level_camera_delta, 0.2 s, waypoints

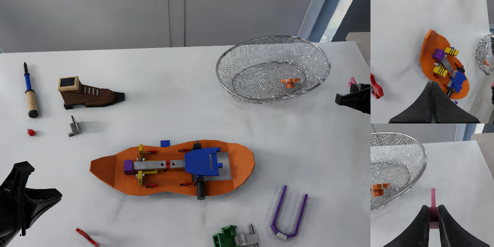R 396 534 454, -4 54 84, 100 3 3, 10. L -223 488 182, 47 67 57, 43 -74 52, 0. Camera 643, 0 83 56, 100 0 0

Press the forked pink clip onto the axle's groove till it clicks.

R497450527503544532490 L500500500
